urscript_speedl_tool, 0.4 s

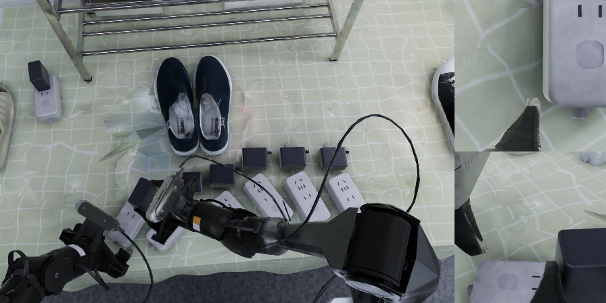R -157 757 220, -81 42 42, 44 -3 90, 56. L -236 813 139, 23 90 36, 87 -2 -49, 74. Camera 854, 0 92 39, 100 0 0

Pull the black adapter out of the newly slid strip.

speedl(in_tool([0.011, 0.000, -0.005, 0.07, -0.20, -0.46]), a=5) # right
rq_move(129) # right
speedl(in_tool([0.033, -0.048, -0.088, 0.11, -0.04, -0.16]), a=5) # left
rq_move(67) # left
